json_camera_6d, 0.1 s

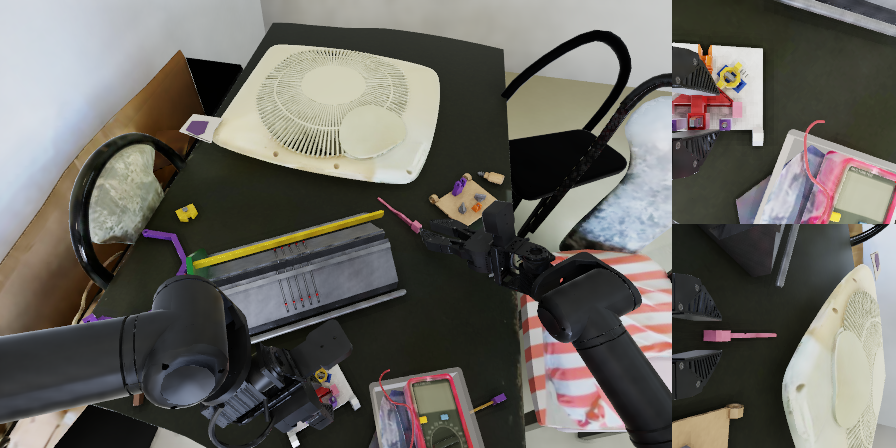R 214 14 861, -57 -24 79, 75 -55 37, 29. L -30 295 639, 24 45 86, 49 71 -51, 33. Camera 750, 0 -58 -82
{"right": {"position": [0.214, 0.014, 0.861], "rotation": [-0.343, -0.798, -0.496, 0.748, -0.551, 0.370], "gripper": 0.029}, "left": {"position": [-0.030, 0.295, 0.639], "rotation": [0.841, -0.539, 0.055, 0.488, 0.709, -0.509], "gripper": 0.033}}

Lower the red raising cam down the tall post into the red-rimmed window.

{"right": {"position": [0.214, 0.014, 0.861], "rotation": [-0.343, -0.797, -0.496, 0.748, -0.552, 0.368], "gripper": 0.030}, "left": {"position": [-0.029, 0.294, 0.637], "rotation": [0.838, -0.543, 0.051, 0.489, 0.708, -0.509], "gripper": 0.000}}
